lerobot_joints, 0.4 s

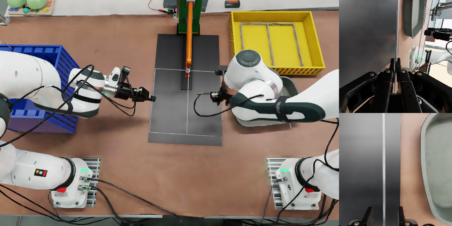R joints 29 -4 19 -144 2 140 50, 305 -184 166, 0 0 -100, -6 -100 0, 36. L joints -8 5 -21 -149 -99 127 60, 328 139 172, -8 -88 -47, -3 -47 88, 6. Camera -48 32 1041, 33 3 -94, 0 -100 -3
{"right_j1.pos": 29.0, "right_j2.pos": -4.1, "right_j3.pos": 19.2, "right_j4.pos": -144.4, "right_j5.pos": 2.0, "right_j6.pos": 140.4, "right_j7.pos": 49.8, "right_grip.pos": 40, "left_j1.pos": -8.4, "left_j2.pos": 4.8, "left_j3.pos": -20.9, "left_j4.pos": -149.4, "left_j5.pos": -98.6, "left_j6.pos": 126.8, "left_j7.pos": 59.8, "left_grip.pos": 7}

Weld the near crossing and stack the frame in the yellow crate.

{"right_j1.pos": 28.8, "right_j2.pos": -4.2, "right_j3.pos": 19.1, "right_j4.pos": -144.1, "right_j5.pos": 2.6, "right_j6.pos": 140.0, "right_j7.pos": 49.2, "right_grip.pos": 0, "left_j1.pos": -8.4, "left_j2.pos": 4.8, "left_j3.pos": -20.9, "left_j4.pos": -149.4, "left_j5.pos": -98.6, "left_j6.pos": 126.8, "left_j7.pos": 59.8, "left_grip.pos": 0}
